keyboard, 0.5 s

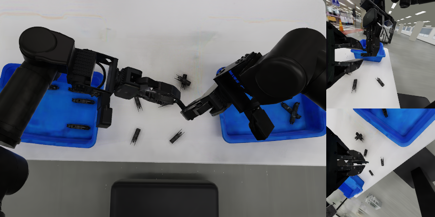R 69 705 92, -47 87 -16, -61 -45 -65, 14. L 29 697 133, 88 44 -18, -47 87 -18, 31. Camera 851, 0 99 14, 100 0 0

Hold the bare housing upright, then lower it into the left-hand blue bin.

R> x14 L> d4 f2 s1 x31
